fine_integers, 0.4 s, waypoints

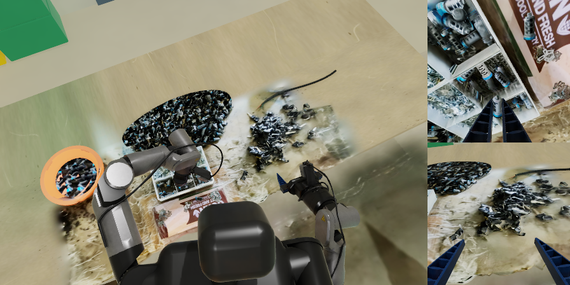R 342 -308 139, 78 24 -57, 26 -96 -4, 101. L 378 138 64, -8 16 -98, -96 25 12, 11. Camera 13 6 1215, 41 -2 -91, -10 -99 -2
34156,-30843,13880,-26343,-3168,-13621,10100,37801,13794,6369,-18801,24603,2800,1079

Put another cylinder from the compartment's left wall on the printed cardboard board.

34156,-30842,13880,-26343,-3168,-13621,10100,31437,15325,6036,-21019,22894,2899,0
